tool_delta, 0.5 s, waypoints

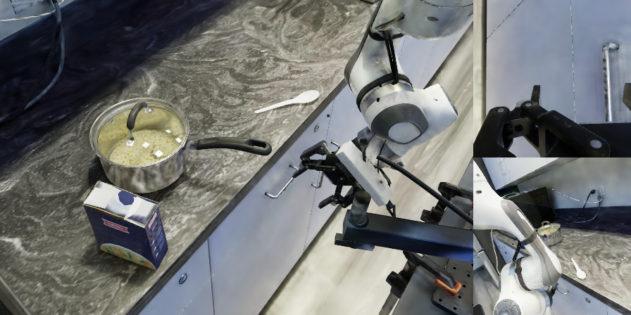R 154 825 639, -67 74 -4, -66 -57 49, 85. Camera 699, 0 75 67, 100 0 0

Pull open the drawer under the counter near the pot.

R497498508500499500501
